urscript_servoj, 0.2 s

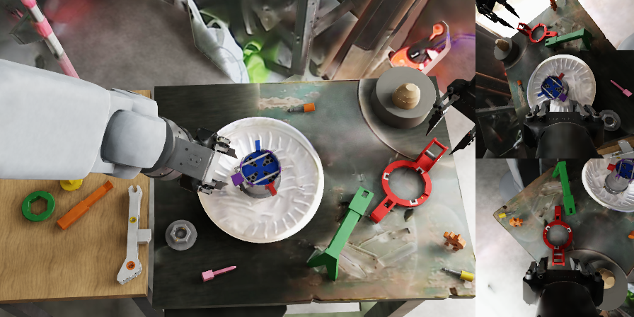R joints 19 63 -78 41 22 41 -82, 579 -252 76, -22 22 -95, 65 76 3, 48. L joints -61 -66 136 -110 -58 -2 7, 477 105 116, 28 -39 -88, -87 27 -40, 43. Camera 92 60 959, 43 4 -90, 8 -100 0
servoj([0.3319, 1.0998, -1.3606, 0.7233, 0.3832, 0.7161, -1.4319]) # right
rq_move(134) # right
servoj([-1.0712, -1.1445, 2.3651, -1.9233, -1.0200, -0.0269, 0.1200]) # left
rq_move(148) # left

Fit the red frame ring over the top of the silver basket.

servoj([0.3344, 1.1081, -1.3639, 0.7050, 0.3802, 0.7351, -1.4374]) # right
rq_move(137) # right
servoj([-1.0725, -1.1380, 2.4034, -1.9429, -0.8542, -0.0807, 0.0453]) # left
